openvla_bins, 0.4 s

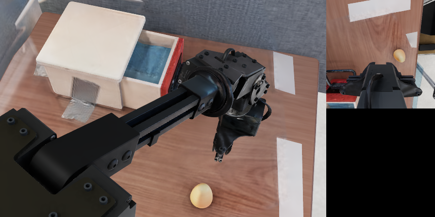R 86 41 573, 0 52 86, -30 82 -49, 21. Camera 612, 0 -53 -85

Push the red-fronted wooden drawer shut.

140 101 150 128 128 128 102
